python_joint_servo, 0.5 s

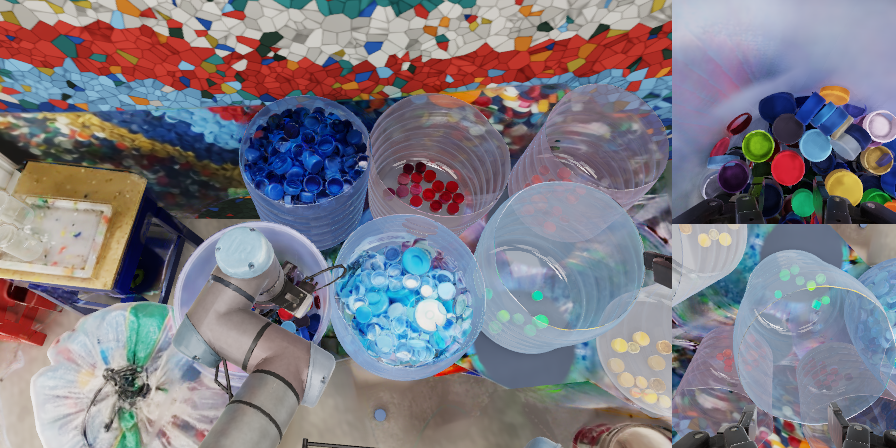R joints 46 -127 110 -96 -70 -39, 377 -438 452, 51 -2 -86, 1 100 -1, 61. L joints 50 -72 103 -121 -94 -84, 511 111 114, -4 -4 -100, -71 71 0, 43. Camera 299 41 1005, 37 -9 -92, -23 -97 0
right.servo_j([0.800, -2.222, 1.918, -1.677, -1.226, -0.675])
right.gripper.move(0.061)
left.servo_j([0.875, -1.250, 1.802, -2.118, -1.632, -1.472])
left.gripper.move(0.043)

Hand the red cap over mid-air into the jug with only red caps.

right.servo_j([0.964, -2.211, 1.944, -1.762, -1.295, -0.519])
right.gripper.move(0.050)
left.servo_j([0.866, -1.225, 1.834, -2.176, -1.632, -1.480])
left.gripper.move(0.044)
